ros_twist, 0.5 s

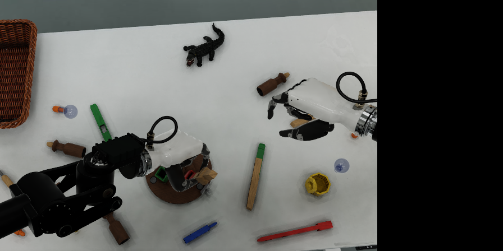R 390 -182 181, -29 78 -55, 83 49 27, 30, tips -66 117 167, -74 171 184, -68 118 134, -87 121 123, -107 124 112. L 328 -32 89, -46 -51 -73, 76 -65 -3, 13, tips 29 117 189, 31 169 199, 38 127 148, 59 132 142, 80 135 135. Camera 102 10 931, 37 -3 -93, -9 -100 0

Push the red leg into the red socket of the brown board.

right_twist: {linear: {x: 0.001, y: -0.001, z: 0.000}, angular: {x: -0.01, y: 0.00, z: 0.00}}
right_gripper: {position: 0.035}
right_thumb: {thumb_x: 0.000, thumb_y: 0.000, thumb_z: 0.000}
right_index: {index_x: 0.000, index_y: 0.000, index_z: 0.000}
right_middle: {middle_x: 0.000, middle_y: 0.000, middle_z: 0.000}
right_ring: {ring_x: 0.000, ring_y: 0.000, ring_z: 0.000}
right_little: {little_x: 0.000, little_y: 0.000, little_z: 0.000}
left_twist: {linear: {x: 0.007, y: 0.004, z: -0.024}, angular: {x: 0.02, y: 0.00, z: -0.02}}
left_gripper: {position: 0.000}
left_thumb: {thumb_x: 0.000, thumb_y: 0.000, thumb_z: 0.000}
left_index: {index_x: 0.000, index_y: 0.000, index_z: 0.000}
left_middle: {middle_x: 0.000, middle_y: 0.000, middle_z: 0.000}
left_ring: {ring_x: 0.000, ring_y: 0.000, ring_z: 0.000}
left_little: {little_x: 0.000, little_y: 0.000, little_z: 0.000}
